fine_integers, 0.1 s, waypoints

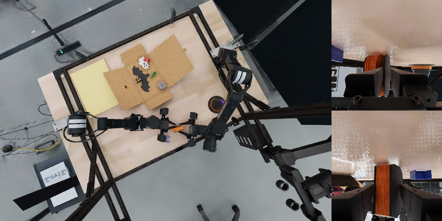R -261 -58 36, 45 76 -48, -86 50 -1, 38. L -232 -29 32, -45 -76 -48, 86 -51 -1, 11. Camera -201 4 871, 8 -3 -100, -43 -90 -1
-26138,-5786,3640,-10638,18457,6236,3770,-23206,-2902,3233,20258,11691,-12190,1104

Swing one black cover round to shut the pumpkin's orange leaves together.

-26084,-5816,3615,-10660,18458,6209,3734,-23070,-2953,3136,20322,11581,-12240,804
